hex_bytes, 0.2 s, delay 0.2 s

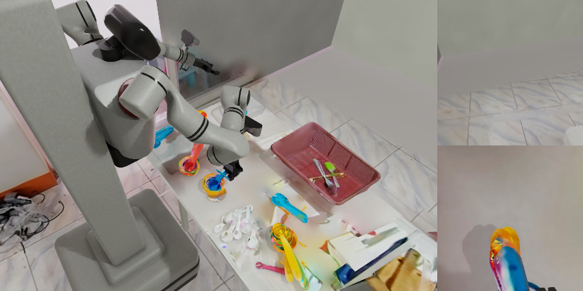R 46 916 690, -4 98 -20, 66 -13 -74, 4. L -23 837 1275, 71 59 39, 47 1 -88, 63. Camera 966, 0 73 68, 100 0 0

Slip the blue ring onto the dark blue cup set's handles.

8008008008007FD7F8B34800800800800800800000
